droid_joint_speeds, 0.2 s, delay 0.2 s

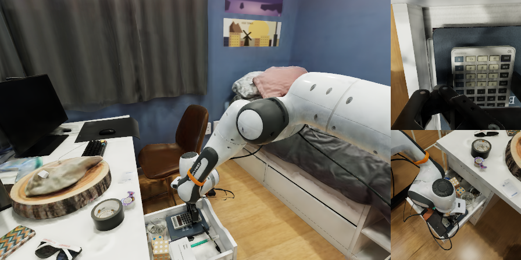R joints 11 77 6 -75 -12 153 -61, 631 184 -210, 0 0 -100, -100 9 0, 71. Camera -15 442 526, 85 -38 -37, -42 -91 -3

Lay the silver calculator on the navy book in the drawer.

[0.01, 0.00, -0.01, 0.01, 0.00, -0.02, 0.00, 0.03]
